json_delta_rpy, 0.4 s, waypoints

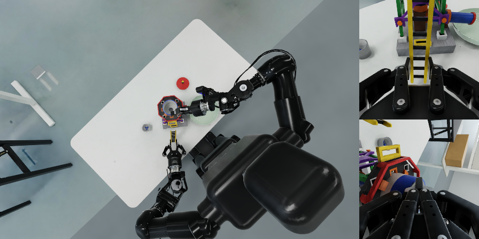R 389 30 284, 52 70 -49, 29 40 87, 0. L 291 132 80, 69 -54 -48, -63 -77 -4, 32. Camera 274 85 1173, 8 -6 -99, -69 -73 -1

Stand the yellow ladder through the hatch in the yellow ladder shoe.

{"right": {"rotation": {"roll": 0.0, "pitch": 0.1, "yaw": 0.0}}, "left": {"position": {"x": 39.6, "y": -42.8, "z": -15.1}, "rotation": {"roll": -8.4, "pitch": -5.7, "yaw": 2.1}, "grip": 0.00}}
